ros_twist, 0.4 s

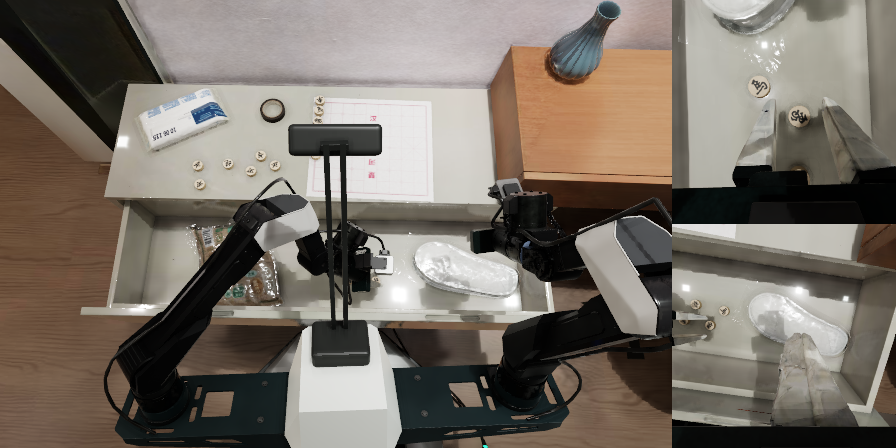R 236 -318 371, 48 4 -88, 9 -100 0, 0. L 198 -105 139, -5 -64 -76, -100 8 0, 40. Camera -27 -2 1230, 32 0 -95, -4 -100 -1

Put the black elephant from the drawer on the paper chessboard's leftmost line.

right_twist: {linear: {x: 0.000, y: 0.000, z: 0.000}, angular: {x: 0.00, y: 0.00, z: 0.00}}
right_gripper: {position: 0.000}
left_twist: {linear: {x: 0.000, y: 0.000, z: -0.025}, angular: {x: 0.00, y: 0.00, z: 0.00}}
left_gripper: {position: 0.041}
